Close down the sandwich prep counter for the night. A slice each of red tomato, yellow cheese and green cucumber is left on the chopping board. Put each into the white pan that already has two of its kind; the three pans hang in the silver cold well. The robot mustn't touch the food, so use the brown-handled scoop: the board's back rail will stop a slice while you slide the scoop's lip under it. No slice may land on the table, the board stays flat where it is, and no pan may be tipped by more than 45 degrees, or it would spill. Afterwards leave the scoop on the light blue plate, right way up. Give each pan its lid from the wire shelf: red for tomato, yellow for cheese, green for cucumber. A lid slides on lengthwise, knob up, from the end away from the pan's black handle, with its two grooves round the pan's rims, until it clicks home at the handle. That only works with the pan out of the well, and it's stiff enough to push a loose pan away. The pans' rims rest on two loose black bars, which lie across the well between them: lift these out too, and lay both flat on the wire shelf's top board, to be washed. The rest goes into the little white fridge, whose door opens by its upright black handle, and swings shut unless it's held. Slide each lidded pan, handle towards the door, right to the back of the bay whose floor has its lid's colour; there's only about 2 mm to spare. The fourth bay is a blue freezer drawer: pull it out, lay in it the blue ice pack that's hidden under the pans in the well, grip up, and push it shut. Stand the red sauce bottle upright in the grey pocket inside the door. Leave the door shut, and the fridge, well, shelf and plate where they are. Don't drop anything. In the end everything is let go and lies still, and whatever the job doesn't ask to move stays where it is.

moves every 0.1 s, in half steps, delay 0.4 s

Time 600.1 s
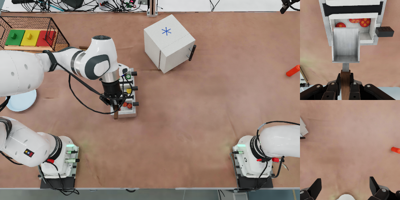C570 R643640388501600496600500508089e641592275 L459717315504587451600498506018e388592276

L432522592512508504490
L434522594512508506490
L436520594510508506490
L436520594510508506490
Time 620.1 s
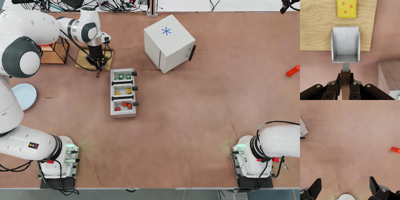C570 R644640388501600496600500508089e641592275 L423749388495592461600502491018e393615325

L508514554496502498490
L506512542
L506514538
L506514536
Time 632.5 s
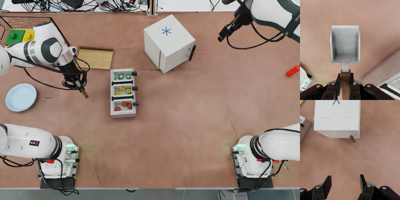C570 R583665380479598507578512562056e640592263 L409726344518590461577511562018e380592276

R408540482508474512495 L392506516508472520490
R406542484506474514500 L392506514508472520490
R406542488506474514500 L390506512508472520490
R406542488506474514500 L390506510508472518490
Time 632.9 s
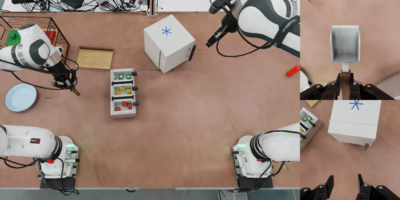C570 R570669376474596509569512572048e639592263 L395728347519593468567512573018e378592274

R406542490508474514500 L390506508506472518490
R406542490508472512500 L390504506506472518490
R408544492508474512500 L390504504506472518490
R408544494508474512500 L390504504506472518490
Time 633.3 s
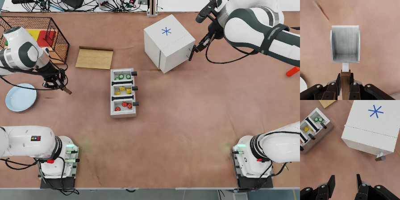C570 R557675374468594509558512580045e638592266 L380730349518595474554512583018e377592273

R406542498506474512500 L388506500506472518490
R404542500506474512500 L388506498506472518490
R402540506506474514500 L388506496506472518490
R400540510506474514500 L388508496504472518490
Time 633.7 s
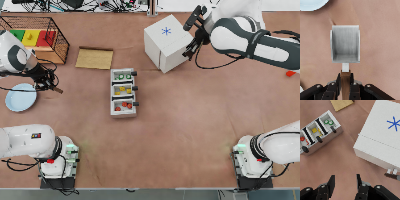C570 R544681372463593508547511588045e635592272 L366732350516597481541511591018e375592272

R400542512506474514500 L388508496504472518490
R400542514506474512500 L388510496502472518490
R398542516506474512500 L388514496502472518490
R398542516506476514500 L386516496502472518490
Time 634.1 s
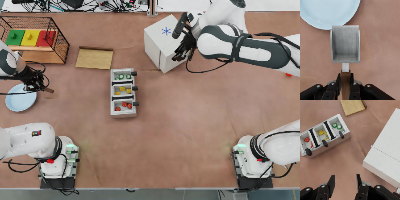C570 R531687371458591507535509593045e630593279 L351734349513598488526509596018e374592272

R398544518506476514500 L386520498502472516490
R400544520508476514500 L384520498500472516490
R400544520508476512500 L382522498500472516490
R400544520506476514500 L380520500500472516490
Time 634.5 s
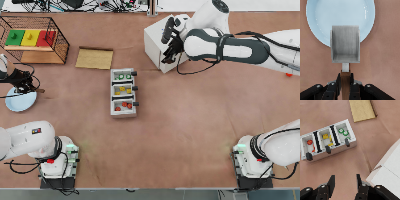C570 R518693372454588504522507597045e624596287 L337734348509599494511505599018e373592272

R400544520506476514500 L392536504498476514490
R400546522506476514500 L406552504496480512490
R404554520506480512500 L432568506494488510490
R408560516506482512500 L454576508492492508490
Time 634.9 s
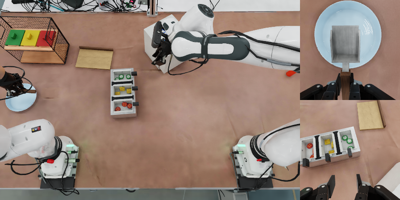C570 R506700374449586501510504599045e617600297 L323737347505600500496500600018e370592274

R418568512504486510500 L470572512492496504490
R432570508502490508500 L478560514494496502490
R448556508502494506500 L482544518
R458548506502496504500 L484530520
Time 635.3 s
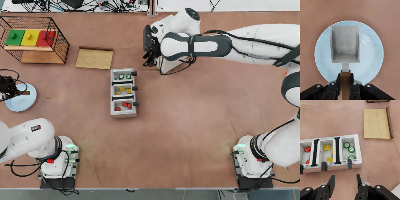C570 R494707376446584498498502600045e611607306 L313742346500600502486498599018e366593281

R466538504 L486522520
R472532502 L488518520
R476528502 L488518520
R480526502 L490518518
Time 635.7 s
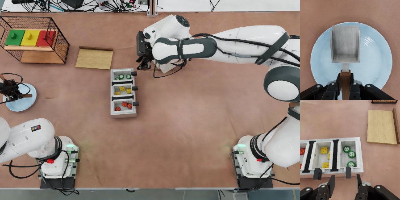C570 R486717377444583496494501600045e605614313 L311750345499600500483500599018e363596289

R482524502 L490518518
R484518502 L490516518
R486512502 L488520518
R488506502 L488524518
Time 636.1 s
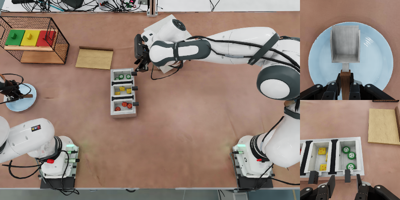C570 R483722377444582495494502600045e602617315 L311752345499600500483500599018e362596291

R490504502 L488528518
R490502502 L488526518
R492504500 L488522518
R494504500 L488516518
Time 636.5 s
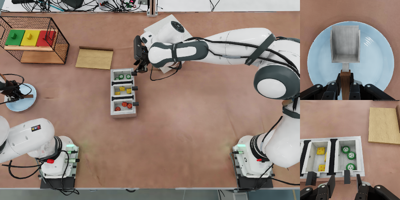C570 R482724377443582495494502600045e601619316 L311753345499600500483500599018e361597292

R498504500 L488512518
L488510516
L490510514
L492510508
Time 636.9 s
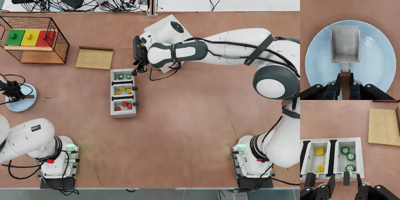C570 R481725377443582496493500600045e601619316 L311755345499600500483500599018e361597294

L496506502
hold
L502498496
L502496496
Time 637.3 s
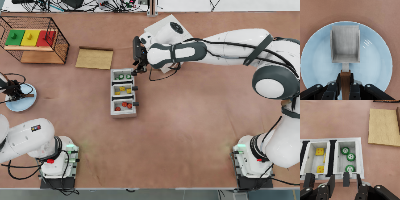C570 R480725377443582496493500600045e600620316 L310756347498600500484500599018e360598296

L504496496
L504496496
L504496496
L504496498
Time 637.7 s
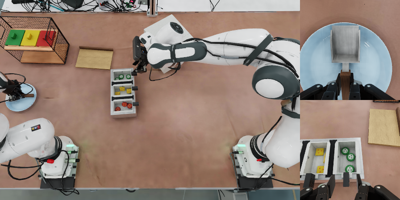C570 R480725377443582496493500600045e600620316 L309757348498600499484501599018e359599298

L504496498
L504496498
L504496498
L504496498500502500521
L502496498500502500521
L502496500500500500521
L502496500500500500512
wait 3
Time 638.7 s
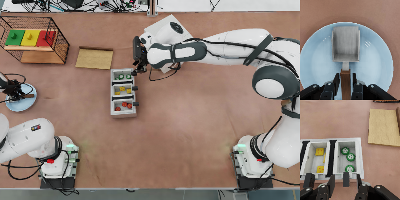C570 R480725377443582496493500600045e600620316 L309757347499600498485501599033e359599298

hold
hold
hold
hold
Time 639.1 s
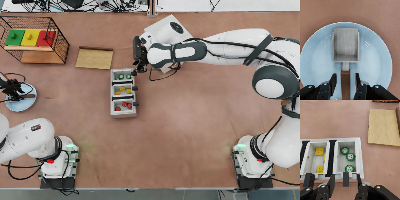C570 R481725378443582496493500600045e601620316 L309756347499600499485501599039e360599297

L500472500
L500444500
L498418500
L496400500
L496394504
L496396506
L494406524502500504500
L490416540500502506500
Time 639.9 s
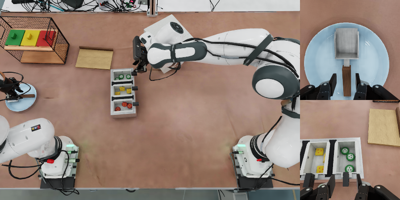C570 R481725378443582496493500600045e601620316 L310750347500600498486502599039e362597291

L486428560500506508500
L482438574498506508500
L482444582496508508505
L480448586496508508505
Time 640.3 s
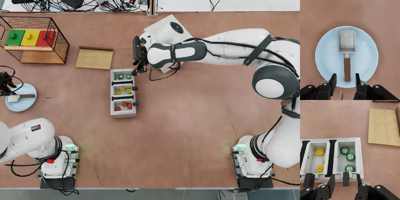C570 R481725378443582496493500600045e601620316 L310735349500600500486500599039e367593279

L478450588496508510507
L474452588494506510500
L472456588494506510505
L472458590494506508500
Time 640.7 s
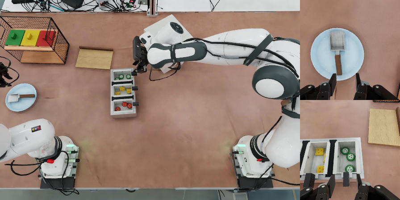C570 R481725378443582496493500600045e601620316 L310724357498600501490499600042e369592276

L472460594494506508505
L472462594494506508500
L474462596494508508500
L474464598494508508500
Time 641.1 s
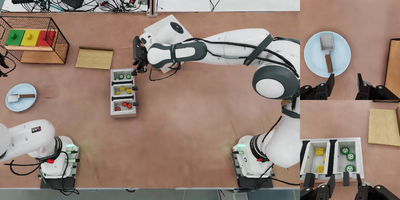C570 R481725378443582496493500600045e601620316 L309715368495600502495498600048e370593278

L474468600494506508500
L474472604494506508500
L472478608494506508500
L474486612494506508500
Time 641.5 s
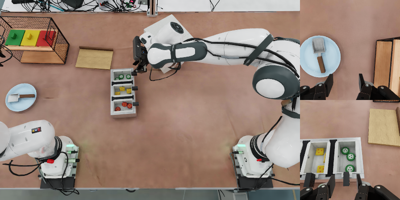C570 R481725377443582496493500600045e601620316 L308706379493600502499498600052e369593282

L474496616494504506500
L474504618494502506500
L476512620494502504500
L478518622
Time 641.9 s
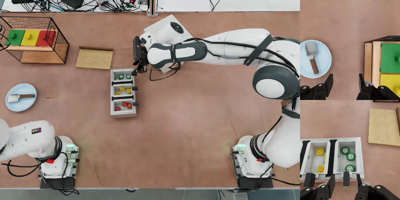C570 R481725377443582496493500600045e601620316 L306699390491600502503498600052e367595289

L480524620
L484526612
L488528600
L494528576
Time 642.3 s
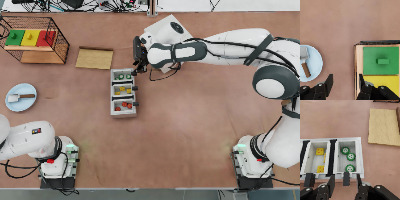C570 R481725377443582496493500600045e601620316 L304696403488599502505499600052e365598299

L496526566
L498524558
L500522556
L500524554
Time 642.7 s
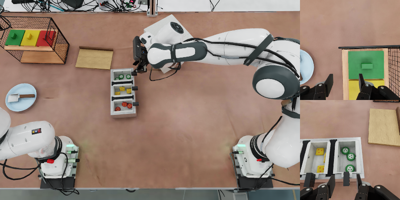C570 R481725377443582496493500600045e601620316 L301696415487599500506500600052e363604309

L502526552
L502528550
L502530550
L502530548
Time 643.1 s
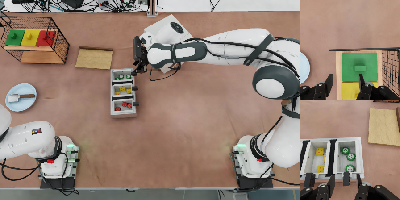C570 R481725377443582496493500600045e601620316 L301696420487599500506501600052e361607314

L504530542
L504528536
L506528530
L506528528
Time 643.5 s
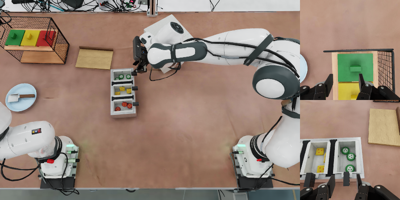C570 R481725377443582496493500600045e601620316 L300696423487599500506501600052e361609316

L506528526
L506528526
L504526524
L502520518
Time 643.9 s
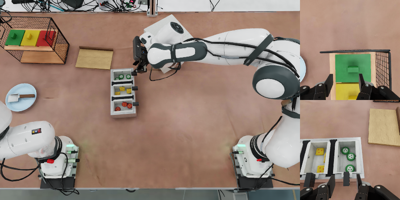C570 R481725377443582496493500600045e601620316 L300696424487599500506501600052e360610318

L500510510
hold
L500494498
L500492494
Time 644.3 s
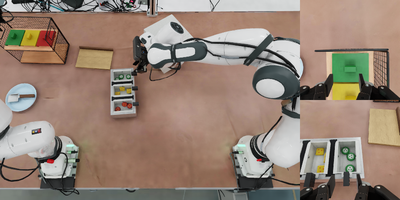C570 R481725377443582496493500600045e601620316 L301699427488599500505501600052e360612320

L500494494
L502496492
L502498492
L502498492
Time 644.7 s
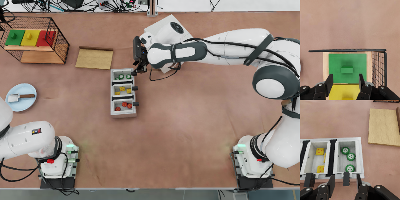C570 R481725377443582496493500600045e601620316 L300700429488599500505501600052e359613322

L502498492
L502500492
L502500492
L500502494
L500502496
hold
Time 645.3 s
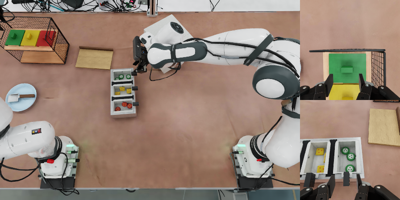C570 R481725377443582496493500600045e601620316 L300699429488599500505501600052e359613322

hold
hold
L498500504
L498500504
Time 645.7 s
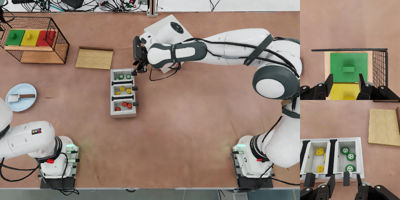C570 R481725377443582496493500600045e601620316 L301699427488599499505501600052e359613321

L498500504
L498500504
L498500504
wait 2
Re520506522
Re538514544
Re554524564
